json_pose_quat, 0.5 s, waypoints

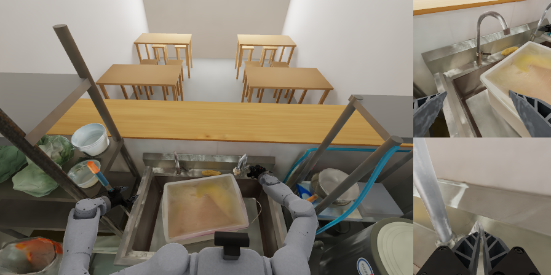R 687 -213 351, 85 36 -39, 39 -92 -1, 0. L 354 501 534, 72 -40 -57, -49 -87 -1, 83. Camera -112 74 1457, 70 3 -71, 4 -100 0
{"right": {"position": [0.687, -0.213, 0.351], "rotation": [0.112, -0.817, -0.164, -0.541], "gripper": 0.000}, "left": {"position": [0.354, 0.501, 0.534], "rotation": [0.114, 0.856, -0.226, 0.450], "gripper": 0.083}}

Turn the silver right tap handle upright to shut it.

{"right": {"position": [0.706, -0.189, 0.358], "rotation": [0.114, -0.815, -0.164, -0.544]}}
